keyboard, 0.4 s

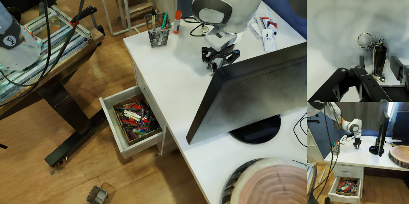R 245 640 496, 0 100 1, 99 1 -10, 46. Camera 662, 0 89 46, 100 0 0

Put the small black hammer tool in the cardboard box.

> f2 x1
